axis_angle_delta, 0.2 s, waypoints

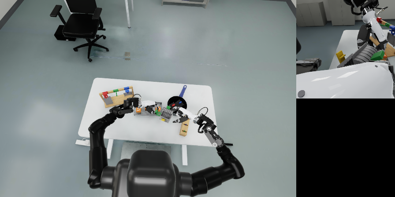R 395 -155 218, -16 95 -26, 99 15 -7, 82, tips -50 85 194, -51 196 179, -63 128 153, -84 130 144, -104 131 134. L 444 -45 135, -48 -77 -41, 87 -45 -18, 32, tips 39 124 192, 44 183 194, 56 130 159, 76 134 150, 96 137 141. Camera 67 10 1147, 43 2 -90, 7 -100 2

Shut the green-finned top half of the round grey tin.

right position: -1.3 0.5 0.0; rotation: -0.73 0.50 -0.46 0.3; gripper: 8.0; thumb: 0.0 -0.1 0.0; index: 0.0 0.0 0.0
left position: 0.0 0.0 0.0; rotation: 0.61 0.12 0.78 0.1; gripper: 0.0; thumb: 0.0 0.0 0.0; index: 0.0 0.0 0.0
